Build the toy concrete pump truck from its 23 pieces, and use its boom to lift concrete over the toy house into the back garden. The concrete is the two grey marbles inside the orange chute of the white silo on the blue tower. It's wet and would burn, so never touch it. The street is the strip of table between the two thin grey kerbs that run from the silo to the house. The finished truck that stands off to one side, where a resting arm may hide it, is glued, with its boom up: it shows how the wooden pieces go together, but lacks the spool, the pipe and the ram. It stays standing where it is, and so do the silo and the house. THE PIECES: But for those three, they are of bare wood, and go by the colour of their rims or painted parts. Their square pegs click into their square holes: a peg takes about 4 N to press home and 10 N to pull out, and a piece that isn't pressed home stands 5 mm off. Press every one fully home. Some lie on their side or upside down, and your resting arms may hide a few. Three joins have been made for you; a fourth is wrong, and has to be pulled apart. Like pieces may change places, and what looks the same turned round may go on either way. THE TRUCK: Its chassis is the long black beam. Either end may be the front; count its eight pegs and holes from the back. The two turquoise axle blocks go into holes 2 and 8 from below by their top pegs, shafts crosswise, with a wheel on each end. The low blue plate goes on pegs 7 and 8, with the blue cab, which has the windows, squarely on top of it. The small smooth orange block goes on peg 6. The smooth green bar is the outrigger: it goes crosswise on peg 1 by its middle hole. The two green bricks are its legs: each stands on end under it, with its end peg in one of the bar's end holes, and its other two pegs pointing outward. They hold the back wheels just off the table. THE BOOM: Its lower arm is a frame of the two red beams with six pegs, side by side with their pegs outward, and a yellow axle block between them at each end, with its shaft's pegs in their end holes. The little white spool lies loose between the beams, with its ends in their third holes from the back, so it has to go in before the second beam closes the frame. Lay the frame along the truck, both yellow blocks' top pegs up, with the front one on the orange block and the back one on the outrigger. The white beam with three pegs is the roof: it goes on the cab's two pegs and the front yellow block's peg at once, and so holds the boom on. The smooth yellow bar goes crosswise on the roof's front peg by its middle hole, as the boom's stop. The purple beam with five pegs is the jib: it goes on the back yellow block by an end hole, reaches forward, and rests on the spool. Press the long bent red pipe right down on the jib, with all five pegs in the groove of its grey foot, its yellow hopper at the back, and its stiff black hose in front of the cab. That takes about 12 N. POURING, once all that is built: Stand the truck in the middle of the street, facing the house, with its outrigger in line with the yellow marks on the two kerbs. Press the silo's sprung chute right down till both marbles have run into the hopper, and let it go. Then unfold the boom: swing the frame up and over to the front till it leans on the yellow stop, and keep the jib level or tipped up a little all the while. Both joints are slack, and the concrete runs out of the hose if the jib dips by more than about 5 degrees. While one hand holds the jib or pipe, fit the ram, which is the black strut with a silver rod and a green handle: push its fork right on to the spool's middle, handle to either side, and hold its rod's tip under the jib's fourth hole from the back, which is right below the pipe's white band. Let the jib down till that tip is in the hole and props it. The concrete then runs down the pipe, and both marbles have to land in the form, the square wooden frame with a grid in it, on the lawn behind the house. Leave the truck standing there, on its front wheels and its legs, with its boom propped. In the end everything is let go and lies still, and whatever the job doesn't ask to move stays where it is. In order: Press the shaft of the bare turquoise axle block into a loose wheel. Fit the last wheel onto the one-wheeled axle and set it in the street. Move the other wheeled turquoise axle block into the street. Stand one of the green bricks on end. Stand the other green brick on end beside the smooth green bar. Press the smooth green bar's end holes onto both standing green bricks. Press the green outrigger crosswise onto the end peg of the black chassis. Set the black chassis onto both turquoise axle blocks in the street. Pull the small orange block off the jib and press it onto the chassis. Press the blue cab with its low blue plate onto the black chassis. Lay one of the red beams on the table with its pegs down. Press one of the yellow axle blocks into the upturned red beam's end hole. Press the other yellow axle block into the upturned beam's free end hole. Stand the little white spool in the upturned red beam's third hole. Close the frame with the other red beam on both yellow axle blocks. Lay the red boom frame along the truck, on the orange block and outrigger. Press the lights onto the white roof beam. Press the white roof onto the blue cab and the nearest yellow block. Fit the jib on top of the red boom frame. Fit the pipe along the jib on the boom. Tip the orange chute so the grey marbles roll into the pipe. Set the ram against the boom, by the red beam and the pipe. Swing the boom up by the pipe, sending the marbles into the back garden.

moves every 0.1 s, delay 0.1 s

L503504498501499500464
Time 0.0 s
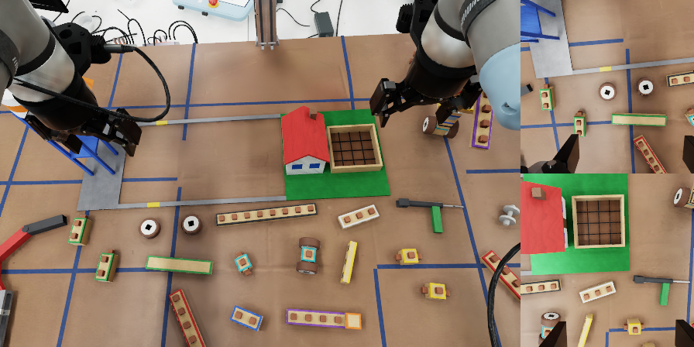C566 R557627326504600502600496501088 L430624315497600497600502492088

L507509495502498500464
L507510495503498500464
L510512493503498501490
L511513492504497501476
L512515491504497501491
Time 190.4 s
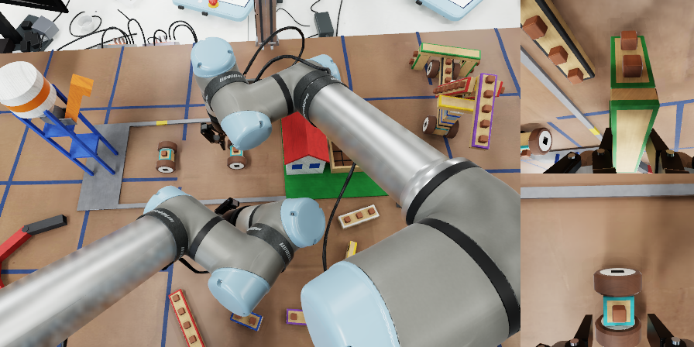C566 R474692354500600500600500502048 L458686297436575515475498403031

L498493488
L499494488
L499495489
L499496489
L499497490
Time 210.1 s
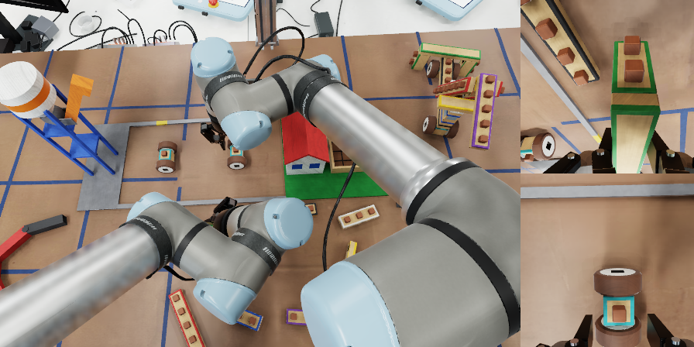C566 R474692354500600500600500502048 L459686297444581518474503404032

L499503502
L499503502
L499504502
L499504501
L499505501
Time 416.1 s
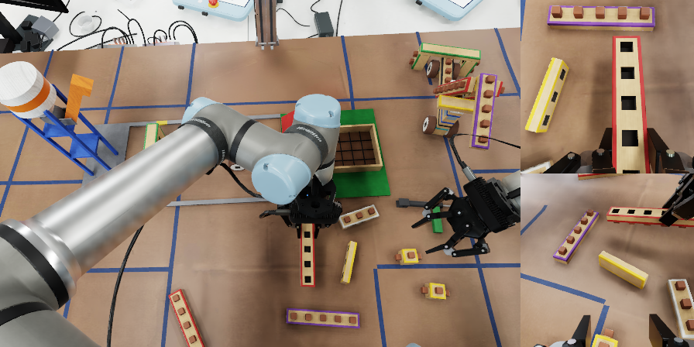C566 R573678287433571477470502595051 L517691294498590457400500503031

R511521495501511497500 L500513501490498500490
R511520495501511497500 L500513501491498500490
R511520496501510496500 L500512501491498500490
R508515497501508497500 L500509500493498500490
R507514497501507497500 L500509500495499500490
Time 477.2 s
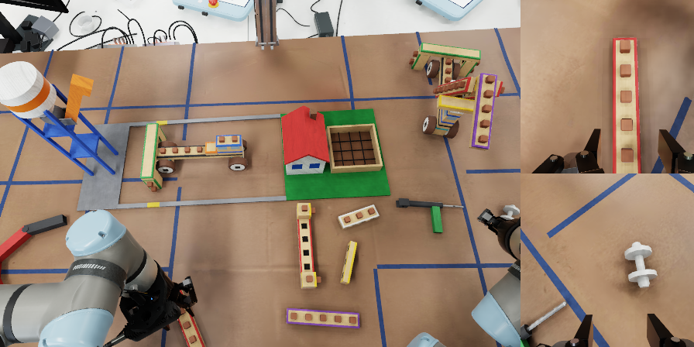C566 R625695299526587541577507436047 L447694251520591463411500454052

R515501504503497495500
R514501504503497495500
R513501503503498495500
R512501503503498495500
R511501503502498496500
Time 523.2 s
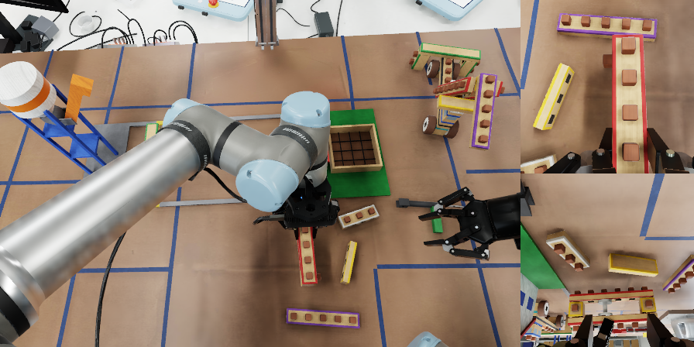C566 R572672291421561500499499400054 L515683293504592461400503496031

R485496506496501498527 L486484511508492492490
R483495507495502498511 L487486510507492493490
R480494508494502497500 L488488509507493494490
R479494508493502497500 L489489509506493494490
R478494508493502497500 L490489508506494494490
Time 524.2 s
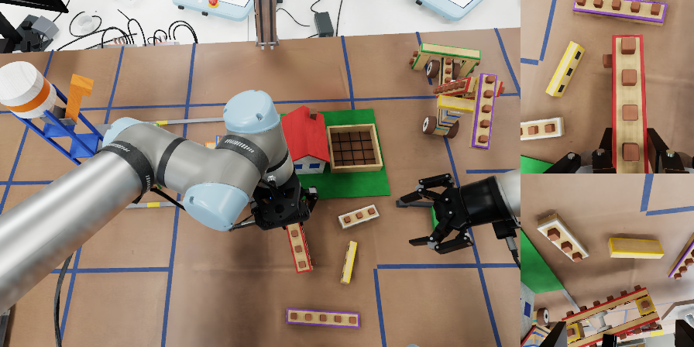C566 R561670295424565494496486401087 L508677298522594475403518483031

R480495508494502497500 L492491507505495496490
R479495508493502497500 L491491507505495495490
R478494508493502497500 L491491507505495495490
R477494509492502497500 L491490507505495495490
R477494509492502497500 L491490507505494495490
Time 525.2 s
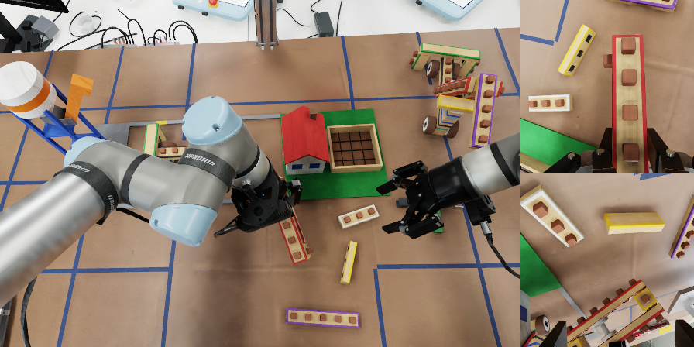C566 R549666300427568487490472405087 L504672301533593486408529475031

R477494509492502497500 L491491508505495496490
R477494509492502497500 L491491508505494496490
R477495509492503497500 L491490507505494495490
R477495509493503498500 L491490507505494495490
R477495508493502498500 L491490507505495495490
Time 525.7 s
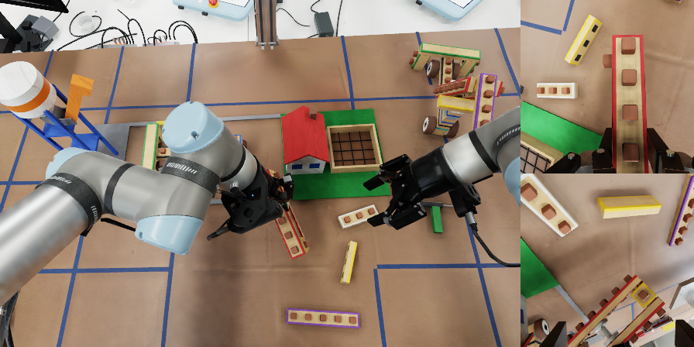C566 R542665302429569483487464407087 L501670303538592493411534471031

R477494508493502498500 L491490507505495495490
R477494508493502497500 L491490507505495495490
R477494508492502497500 L491490507505495495490
R477494508492502497500 L491490507505494495490
R477494508492502497500 L490490507505494495490
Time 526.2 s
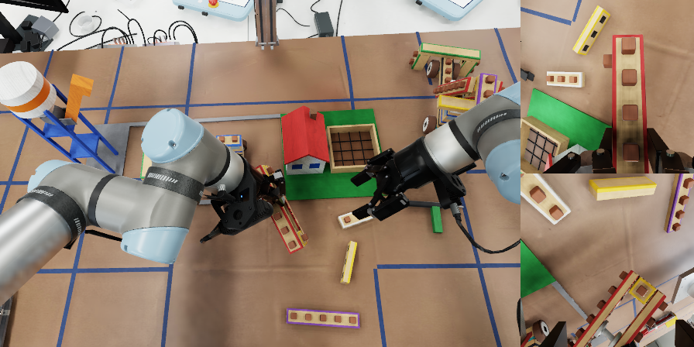C566 R535663305431569480484458411087 L499668305543590499414540468031

R477494508492502497500 L490490507505494495490
R477494508492502497500 L491491507505494495490
R477494508492502497500 L491491507505495495490
R477494508492502497500 L491491508505495496490
R477494509492502497500 L491490508505495496490
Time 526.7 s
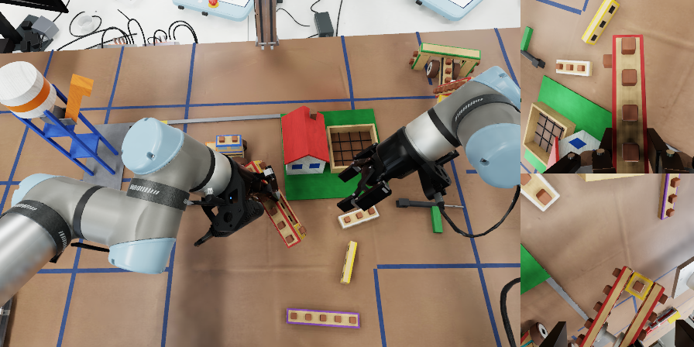C566 R529661307432569475481451415087 L496666307547588506418546465031

R477494509492502497500 L490490508505494496490
R477494509492503497500 L490490507505494495490
R476494508493503497500 L490490507505494495490
R476495508493503497500 L491490507505494495490
R477495508493502498500 L491490507505495495490
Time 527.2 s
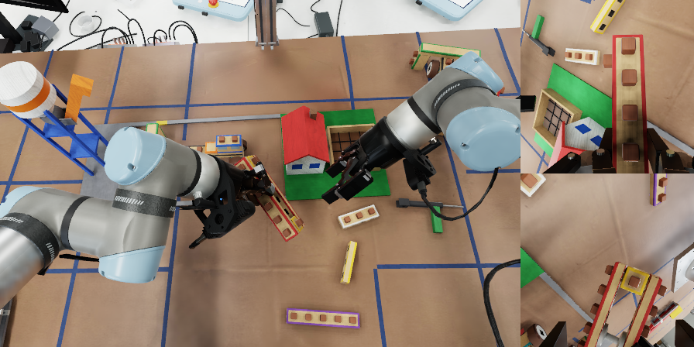C566 R522660310434569471477445420087 L494663309551585513423552463031

R477495508492502498500 L491490507505495495490
R478495508492502498500 L491491507505495496490
R479495507493502498500 L491491506505495496490
R480495507493502498500 L492492506505495496490
R482495506494502498500 L493492506504496496490
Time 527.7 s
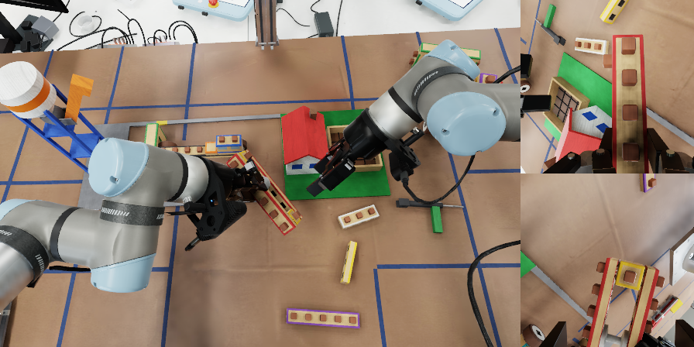C566 R516658313435568467474439425087 L491661311554582519427557462031

R484496505495501498500 L493493505504496497490
R485496505495501498500 L494493505503497497490
R487497504496501498500 L494494504503497497490
R488497504496501498500 L495494504503497498490
R489497504496501499500 L495494504503497498490
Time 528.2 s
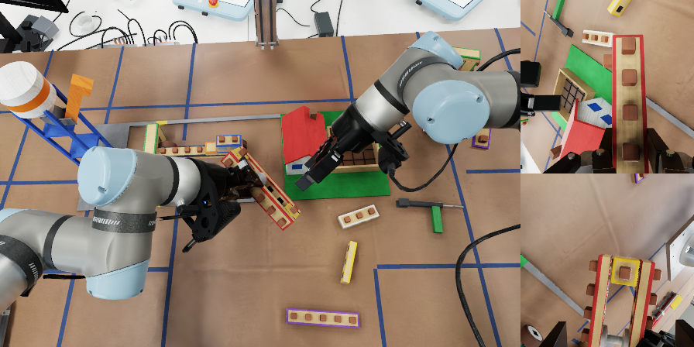C566 R511657314436568464472436429087 L490659312556579524431561461031

R490497504497501499500 L496495503502497498490
R491498503497501499500 L496495503502498498490
R492498503 L496495503502498498490
R493499502 L497496503
R494499502498500500500 L497496502
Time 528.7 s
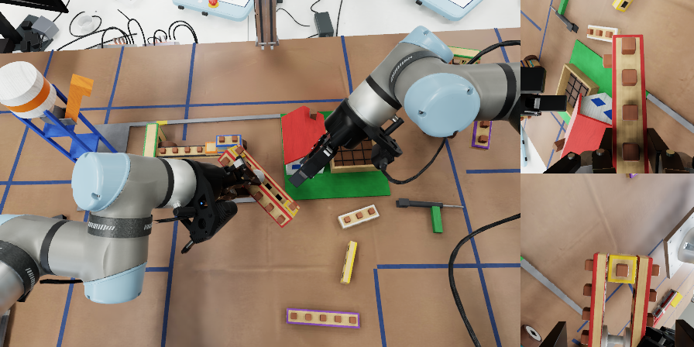C566 R508656315436567463470434431087 L489658313557578527433563461031

R494499502 L497496502
R495499502498500500500 L497497502501499499490
R495499502 L497497502
R495499502498501499500 L497497502502499499490
R495499501 L498497502
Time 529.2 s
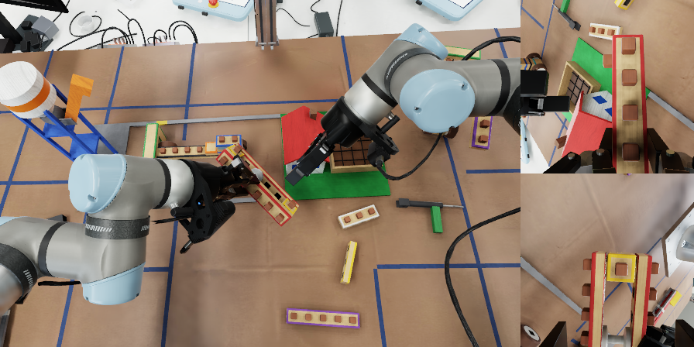C566 R507656316436567462470433432087 L488658313558577528434564461031

R495499501 L498497502
R495499501 L498497502501498499490
R495499501499500500500 L498497502
R495499502498500500500 L498497502
R495499502 L498498502
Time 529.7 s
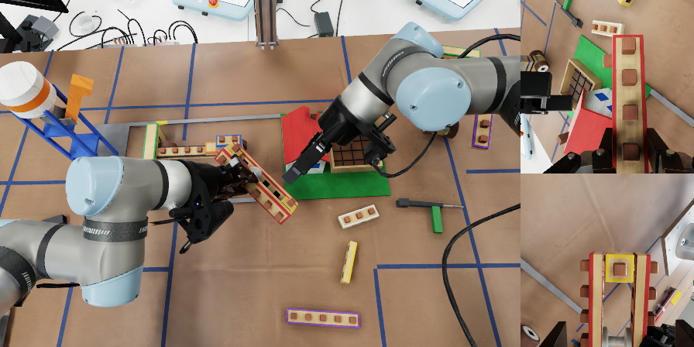C566 R506656316437567461469432433087 L487657314558576530435565461031

R495499502 L498498501501499499490
R496499502498501499500 L499498501
R496499501
R497499501
R498499500
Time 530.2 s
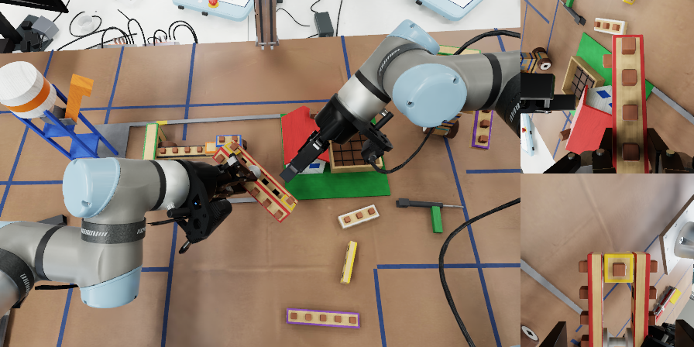C566 R505656317437567460469431435087 L487656314558575531436566460032

hold
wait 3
R498502499
R496504498
R493507496
R492509495
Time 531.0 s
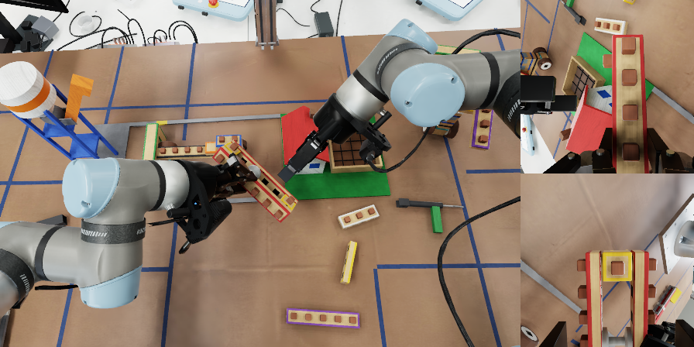C566 R504655317437567460468431435087 L487656314558575531436566460032

R491510494
R491510493
R491510494
R492509494
R492509494
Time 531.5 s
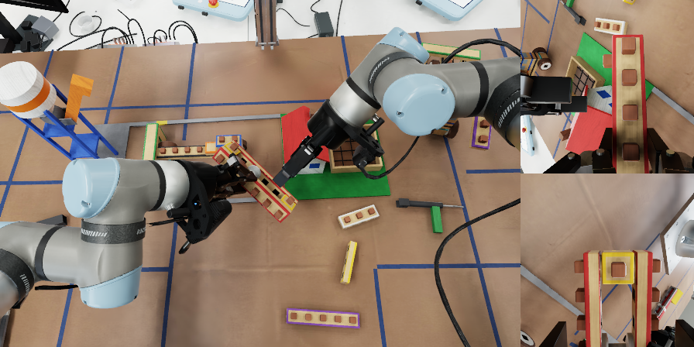C566 R501658315437567460468431435087 L487656314558575531436566460032

R493508495
R494508495
R495507496
R496506496
R496505497
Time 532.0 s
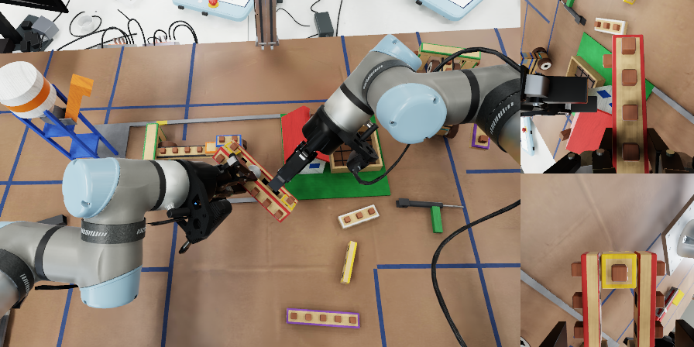C566 R499660314437567460468431435087 L487656314558575531436566460032

R496505497
R496504497
R497504497
R497504497
R498504497
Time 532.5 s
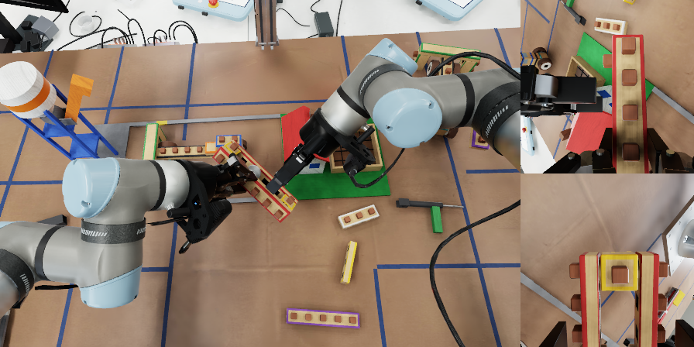C566 R498661313437567460468431435087 L487656314558575531436566461032

R498504497
R498504498
R497504498
R497504498
R497504498
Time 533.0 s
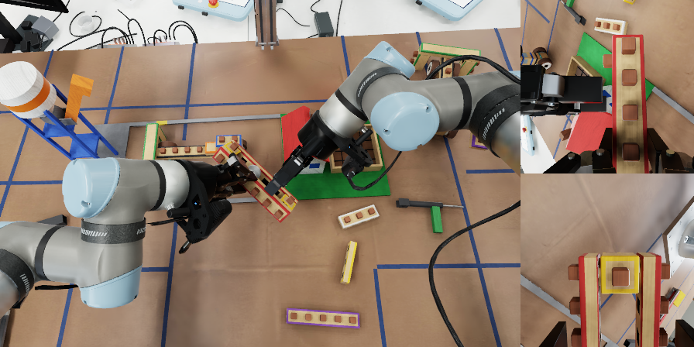C566 R497662313437567460468431435087 L487656314558575531436566461032

R498503497
R498503497
R498503497
R498503498
R499502499
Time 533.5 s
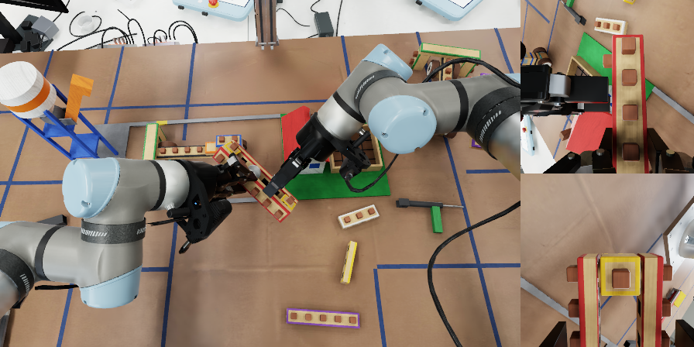C566 R496663312437567460468431435087 L487656314558575531436566461032

hold
hold
R500501499499500500460
R500501499499500500460
R500501499500500500460
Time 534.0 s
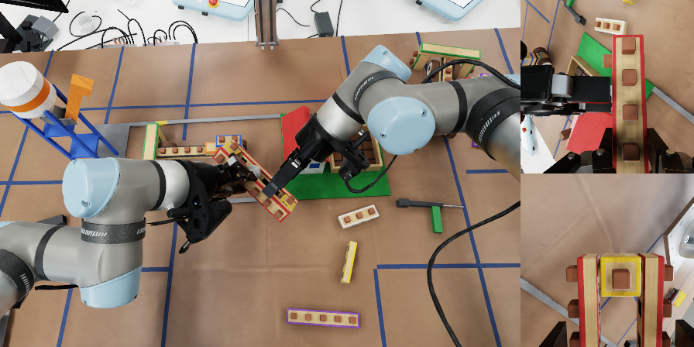C566 R496663312437567460468431435087 L487656314558575531436566461032

hold
R500500500500500500460
R500500500500499500460
R500499500500499500460
R500499500500499500460
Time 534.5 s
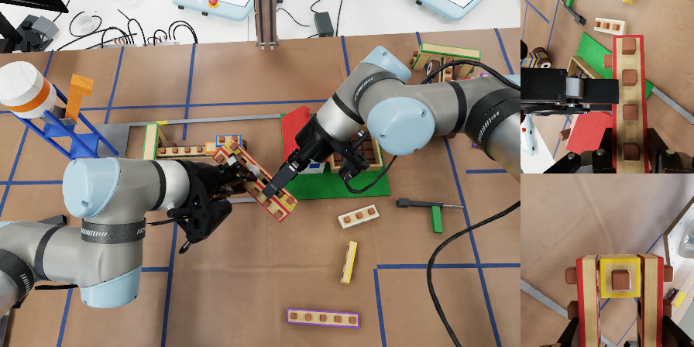C566 R496664312437566460468431435067 L487657314558575531436566460031

hold
hold
hold
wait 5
L499500500500500500516
L499500500500500500516
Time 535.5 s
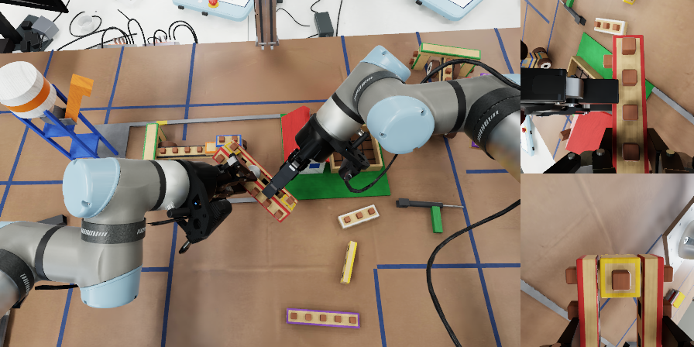C566 R496664312437566460468431435067 L487656314558575531436566460031

L499500500500500500516
L500500500500500500516
L500500500500500500514
hold
hold
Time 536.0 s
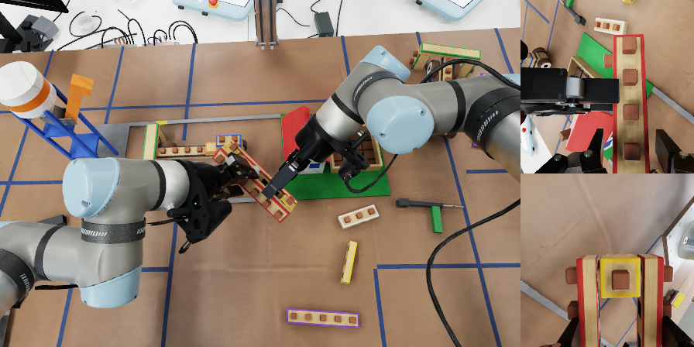C566 R496664312437566459469431435067 L487656314558575531436566460047

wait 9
L497497499
L494493497
L491489495
L488485494
L487484493
L486483492
R502499501 L484484492
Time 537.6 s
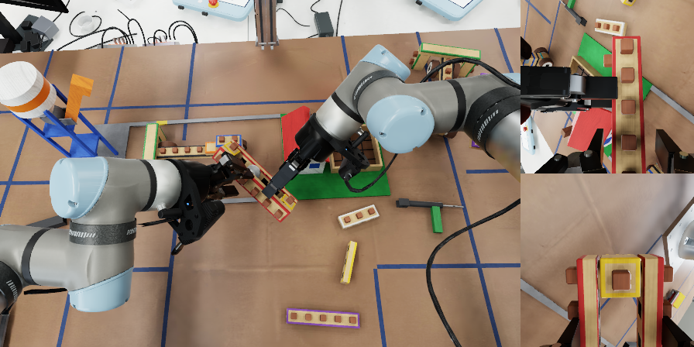C566 R496664312437566460469431435067 L484653313558575531436566460047

R503497502 L483485491
R505495503 L481487491
R506494504 L480488491
R506494504 L483490492
R505493506501500499490 L482496493
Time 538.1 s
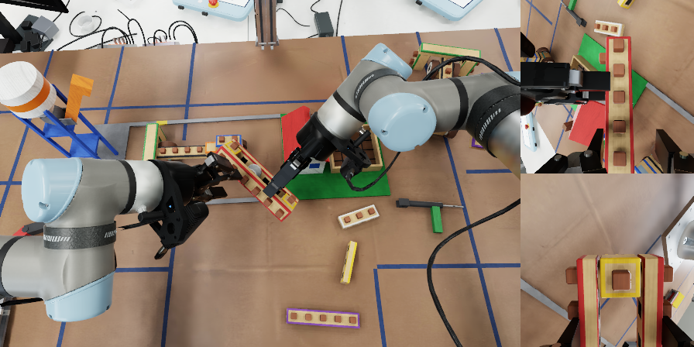C566 R497663312437566459469431435067 L479649311558575531436566460047

R504492508 L482502493
R503491510502499498490 L481507494
R502491512503498498490 L480510493
R502491512503498498490 L481511494
R497494512503497497490 L484514495
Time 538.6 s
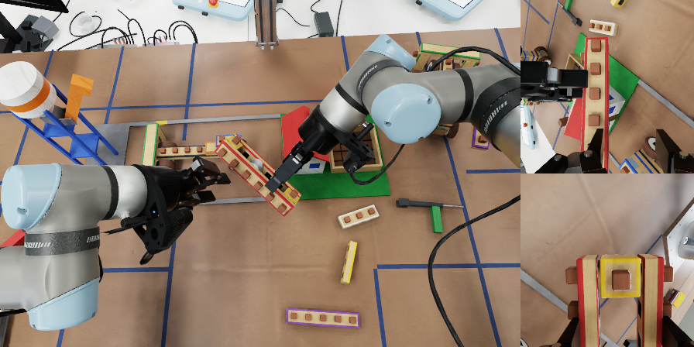C566 R498660314438568460468432434067 L473649309558575531436566460047

R492496512504496497490 L488517496
R488498512505496496490 L491520497
R485499512505495496490 L492522498
R484500513506495496490 L493524498
R483500513506495496490 L493524498
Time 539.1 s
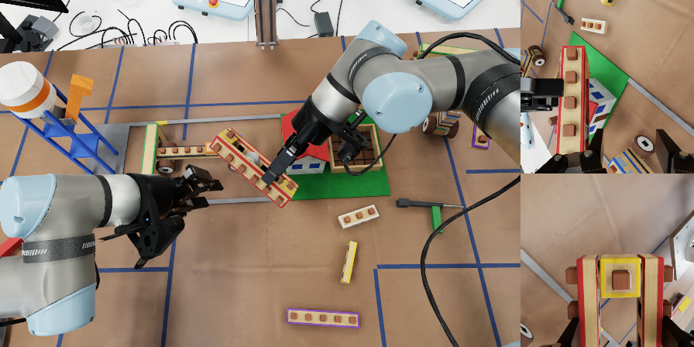C566 R496659318442571461469436430067 L470654308558575531436566460047

R485500512505495496490 L494522498
R484501512506495496490 L495522498
R483501513506495495490 L496522499
R481501513506495495490 L496523499
R480501514506494495490 L496523499
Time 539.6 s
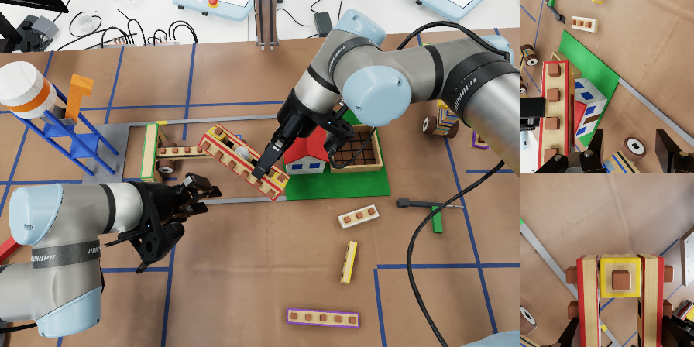C566 R491659321447576462470442425067 L468661307558575531436566460047

R479501514506494495490 L496523499
R479501514507494495490 L496523499
R482501513506495495490 L497521499
R482501513506495495490 L497517499
R482501513506495495490 L498514499
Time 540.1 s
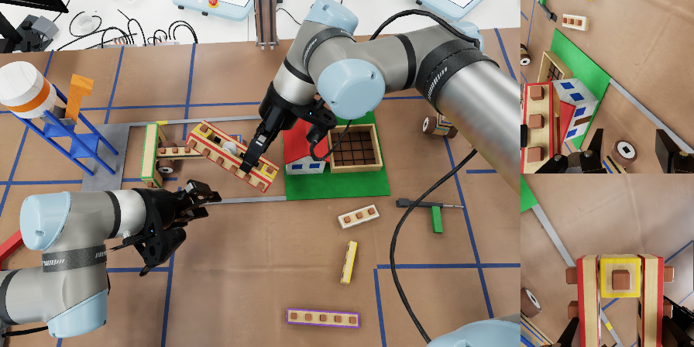C566 R485659326454581464471448419067 L467668307558575531436566460047

R481502513506494495490 L498511499
R480502514507494495490 L498509500
R479502514507494495490 L498508500
R479501514507494495490 L499508500
R482501513506495496490 L499507500
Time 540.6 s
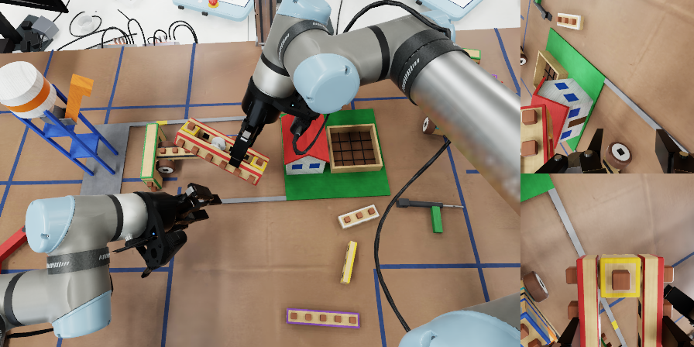C566 R479659329460586467474455415067 L466671307558575531436566460047

R482501513506495496490 L499505500
R482501513506495496490 L499504500
R481502513506494495490 L500502500
R480502514507494495490
R479502514507494495490
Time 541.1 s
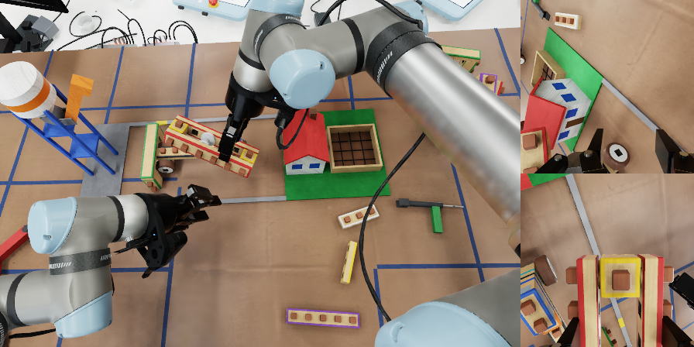C566 R474659333466589471477462411067 L466672307558575531436566460047

R479502514507494495490
R482501513506495496490
R482503513506495495490
R482505513506495495490
R482507513506494495490
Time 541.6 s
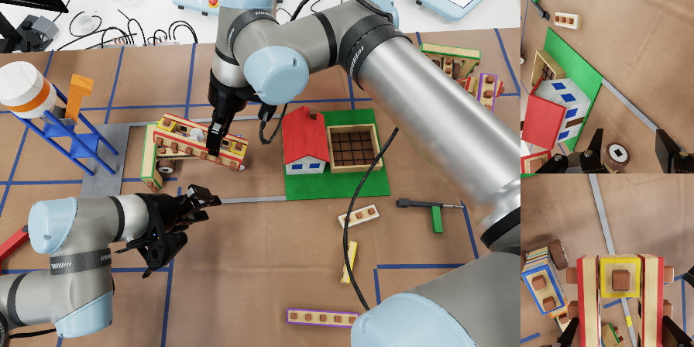C566 R468659337472593475480469407067 L466673307558575531436566461047

R481508513507494495490
R481508513507494495490
R480508514507494495490
R484507511506495496490
R484509511506495496490
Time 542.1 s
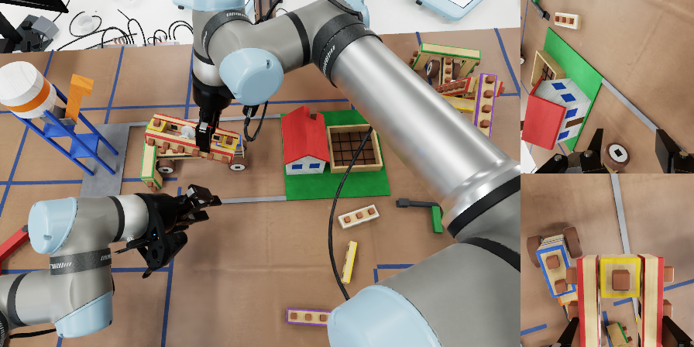C566 R463661341478596480485476404067 L466673307558575531436566460047

R485511510506495496490
R485513511506494495490
R484515511506494495490
R484516512507494495490
R484516512507494495490
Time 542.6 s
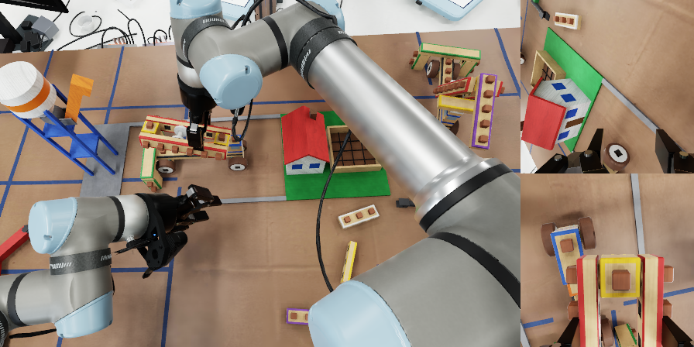C566 R458664344484598485489483402067 L466673307558575531436566460047

R485515511506495495490
R486514510506495496490
R487513509505495496490
R488512508505496496490
R489511508505496497490
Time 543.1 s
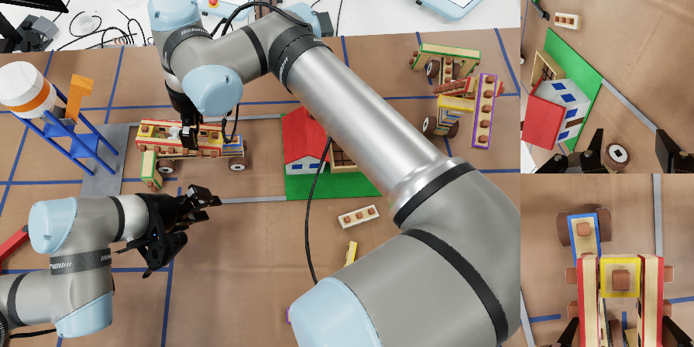C566 R454668348489599490494489401067 L466673307558575531436566460047

R490510507504497497490
R491509506504497497490
R492508506503497497490
R493508505503497498490
R493507505503497498490
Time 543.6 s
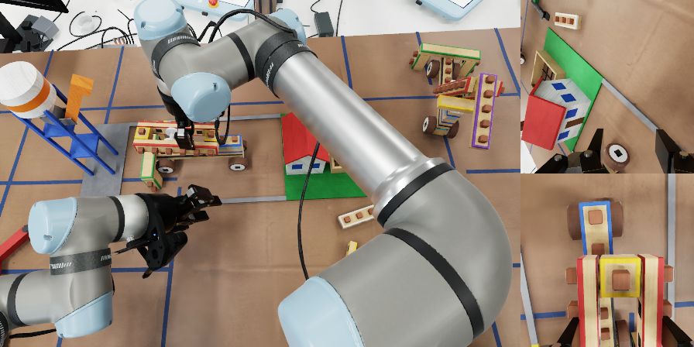C566 R452671350493600494497494400067 L466672307558575531436566460047

R494507505502498498490
R494506504502498498490
R495506504502498498490
R496505503
R496505503
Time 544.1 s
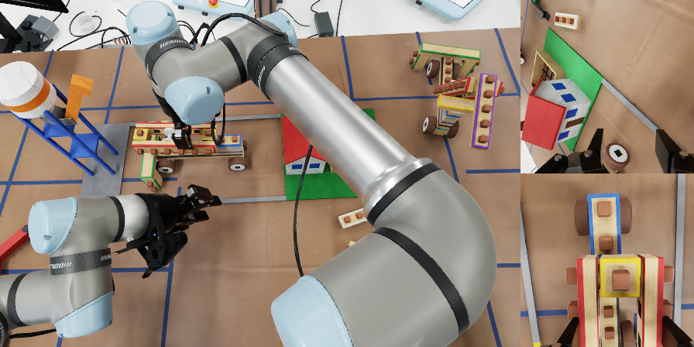C566 R450673351495600496499496400067 L466672307558575531436566460047

R497504502
R497504503501499499490
R497504502
R497504502502499499490
R497504502
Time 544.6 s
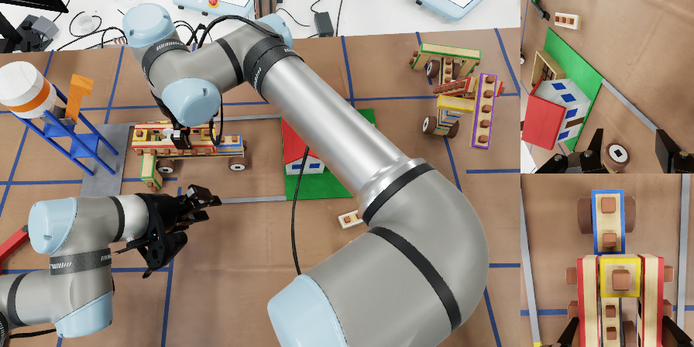C566 R449673351496600497500497400067 L466672307558575531436566460047

R497504503
R497504502501499499490
R497505502
R497504503501498499490
R497504502
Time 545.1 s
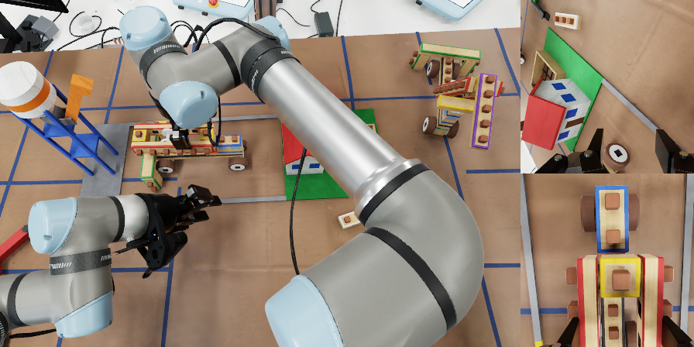C566 R448674352496600498501498400067 L466672307558575531436566460047

R497504502
R498503501
R498502501
R499502501
hold
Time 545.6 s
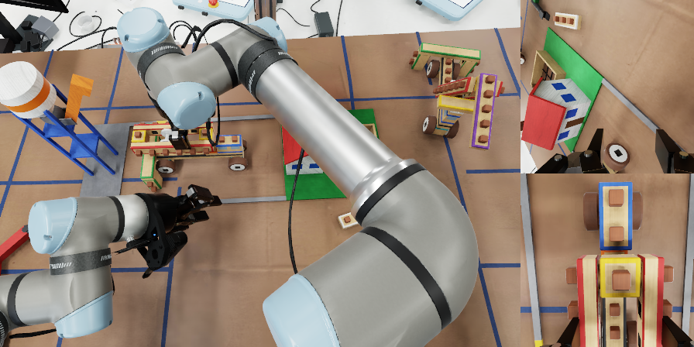C566 R447675352497600499502499400067 L466672307558575531436566460047

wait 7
R500501500
R500502500
R500503500
R500503500
R500505500501500500490
R500505500
R501505500
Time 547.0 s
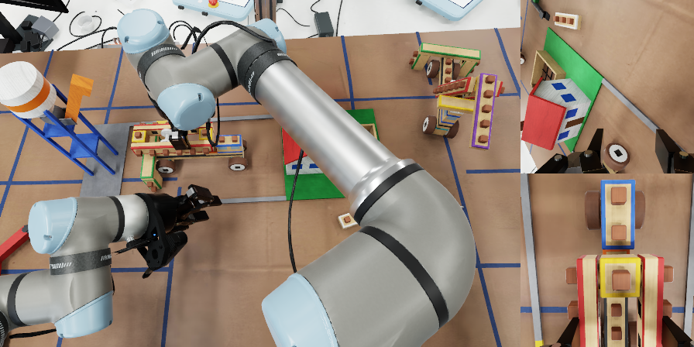C566 R447676353497600499502499400067 L466672307558575531436566460047

R501504499
R501504499
R500502499
R500502500
R500502500
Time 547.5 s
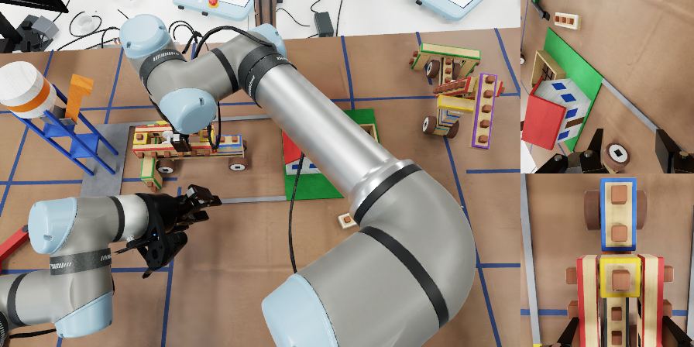C566 R447678353497600500503500400067 L466672307558575531436566460047

R500502500
R500503500
R500503500
R500504500
R500504499
